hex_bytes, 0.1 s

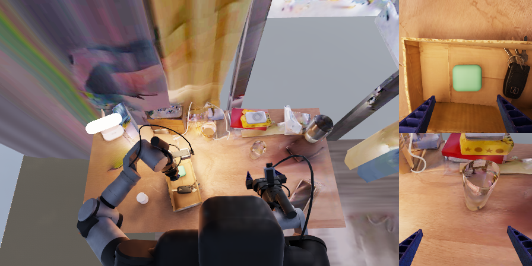R 250 1114 285, -14 57 81, 99 1 16, 103. L -124 1140 308, 29 95 10, 32 0 -95, 77. Camera 1239, -1 92 39, 100 2 0

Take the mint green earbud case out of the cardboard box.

8008008008008008000007E87FB87680080080043B
